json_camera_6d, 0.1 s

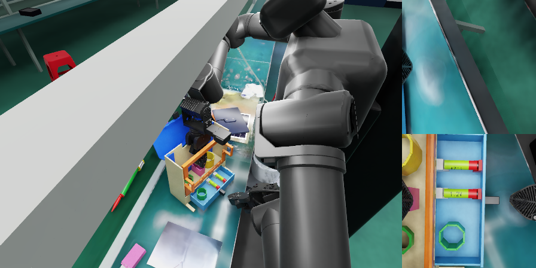R -3 120 859, 8 80 60, -65 50 -57, 0. L 115 242 841, -40 22 89, -78 43 -45, 0. Camera 788, 0 -73 -69
{"right": {"position": [-0.003, 0.120, 0.859], "rotation": [0.752, 0.349, -0.560, -0.655, 0.496, -0.570], "gripper": 0.000}, "left": {"position": [0.115, 0.242, 0.841], "rotation": [0.483, 0.876, -0.004, -0.781, 0.428, -0.455], "gripper": 0.000}}

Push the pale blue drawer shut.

{"right": {"position": [-0.003, 0.122, 0.860], "rotation": [0.752, 0.346, -0.560, -0.654, 0.496, -0.572], "gripper": 0.000}, "left": {"position": [0.115, 0.242, 0.841], "rotation": [0.483, 0.876, -0.003, -0.780, 0.429, -0.455], "gripper": 0.000}}
